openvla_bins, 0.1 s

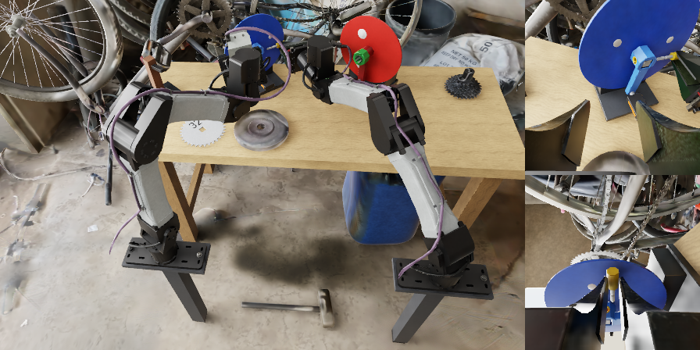R 64 -387 1155, -31 -71 64, 6 65 75, 13. L -52 -292 1066, -13 -69 71, 97 -22 -4, 57. Camera 1332, -6 -62 -78

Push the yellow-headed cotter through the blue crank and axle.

128 128 128 128 128 128 0 128 128 128 128 128 128 170
